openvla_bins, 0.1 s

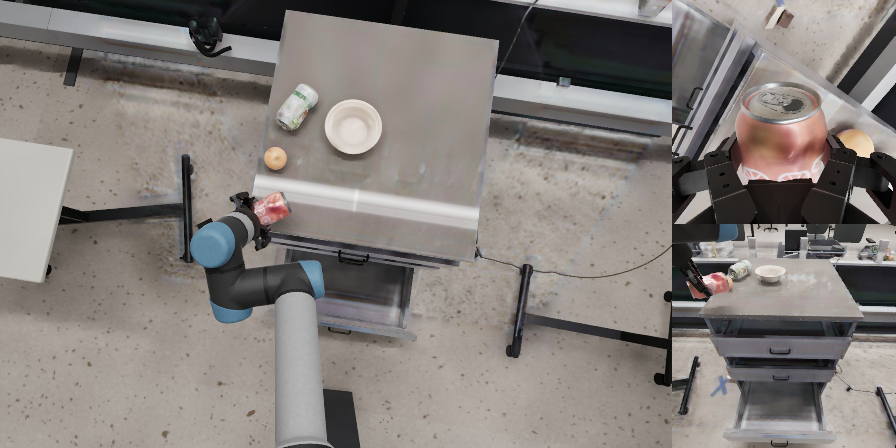R -187 -22 1057, 13 -22 97, -43 -89 -14, 62. Camera 1137, 0 -14 -99

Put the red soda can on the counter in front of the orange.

128 128 131 128 128 128 186
